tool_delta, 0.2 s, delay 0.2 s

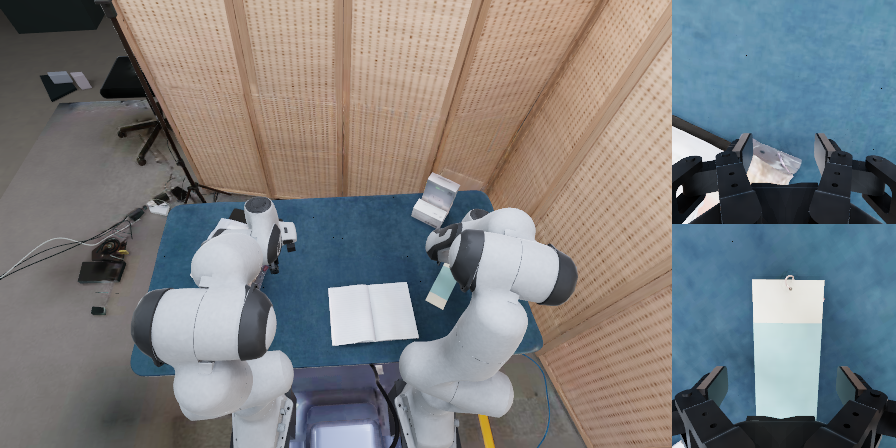R 425 1167 609, -1 100 0, 85 1 -53, 85. L -210 1069 579, -1 100 0, 21 1 -98, 50. Camera 1227, 0 82 57, 100 0 0

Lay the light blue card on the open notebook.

R502502503500500501499 L496486508500501509501
